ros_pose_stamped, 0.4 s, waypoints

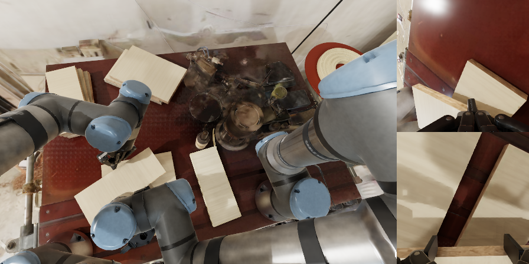R 122 137 57, 17 7 -98, -40 91 -1, 88. L 244 185 75, -38 45 -81, 33 -75 -57, 0. Camera 88 0 747, 31 -18 -93, -23 -97 11
right_pose: {position: {x: 0.1217, y: 0.1368, z: 0.0567}, orientation: {x: -0.206, y: 0.974, z: 0.015, w: 0.090}}
right_gripper: {position: 0.0876}
left_pose: {position: {x: 0.2445, y: 0.1851, z: 0.0747}, orientation: {x: -0.925, y: -0.222, z: 0.138, w: 0.277}}
left_gripper: {position: 0.0000}

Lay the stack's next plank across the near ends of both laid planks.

right_pose: {position: {x: 0.0906, y: 0.1324, z: 0.0528}, orientation: {x: -0.152, y: 0.984, z: 0.014, w: 0.097}}
left_pose: {position: {x: 0.2085, y: 0.1636, z: 0.0679}, orientation: {x: -0.935, y: -0.172, z: 0.129, w: 0.282}}
